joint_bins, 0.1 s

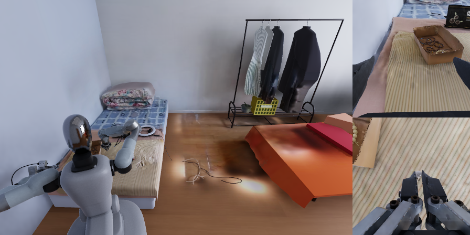R joints 43 69 -89 78 151 -30 45, 639 -48 103, 38 7 -92, 17 -98 0, 7. L joints -25 28 83 -134 -72 -8 -5, 424 342 248, 93 -23 -28, -24 -97 -2, 92. Camera -924 -256 1275, 82 -29 -49, -33 -94 0

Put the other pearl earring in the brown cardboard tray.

128 134 129 122 131 127 129 0 128 128 128 128 128 128 128 255
